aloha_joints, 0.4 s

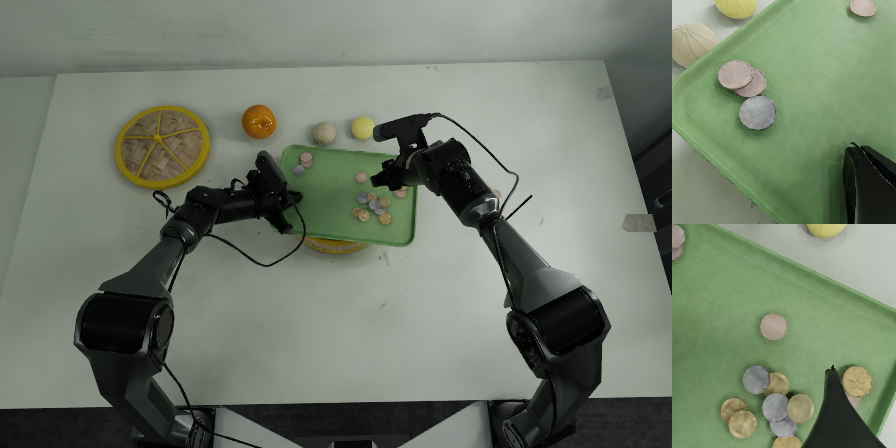R joints 24 113 -97 -2 52 6, 456 -102 146, 43 15 -89, 33 -95 -1, 35. L joints -8 111 -68 -70 39 104, 433 104 81, 38 -65 -66, -86 -51 0, 0. Camera 55 14 912, 36 1 -93, -2 -100 -2
[-0.137, 1.930, -1.190, -1.224, 0.679, 1.819, 0.00, 0.420, 1.975, -1.684, -0.042, 0.899, 0.108, 0.35]

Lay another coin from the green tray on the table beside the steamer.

[-0.137, 1.930, -1.190, -1.224, 0.679, 1.819, 0.00, 0.494, 2.144, -1.952, -0.065, 1.052, 0.164, 0.34]
